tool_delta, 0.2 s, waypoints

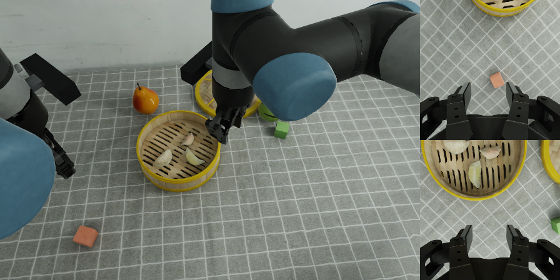R 41 468 337, 1 100 0, 59 -1 80, 44. L -261 416 231, -1 100 0, 78 1 -63, 45. Camera 669, 0 83 55, 100 0 0

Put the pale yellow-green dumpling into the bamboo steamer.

R493502498500500500501 L500500500500500500501
